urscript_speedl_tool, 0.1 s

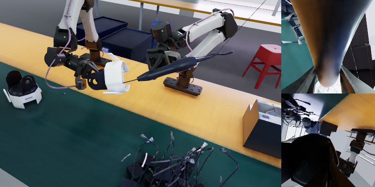R -139 425 699, 92 30 -26, 16 31 94, 3. L 72 361 641, -29 25 -92, -41 -90 -12, 35. Camera 580, 4 58 81, 100 -7 0

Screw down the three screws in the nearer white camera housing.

speedl(in_tool([-0.018, 0.003, 0.011, 0.02, -0.02, -0.02]), a=5) # right
rq_move(255) # right
speedl(in_tool([0.010, 0.007, -0.003, 0.00, 0.00, 0.00]), a=5) # left
rq_move(255) # left
